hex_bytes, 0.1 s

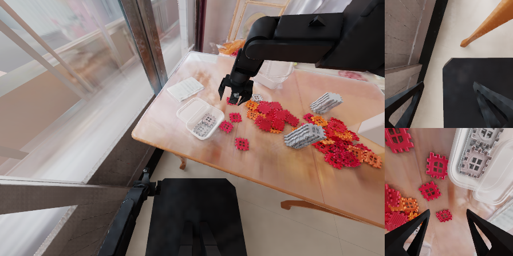R 164 342 337, -3 100 -1, -93 -3 37, 74. L -241 716 33, 0 95 30, 100 0 -1, 99. Base. Camera 422, 0 86 50, 100 0 0

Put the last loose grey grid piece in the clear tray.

76A7887E88307D177F3FE800800800800800800023800800800
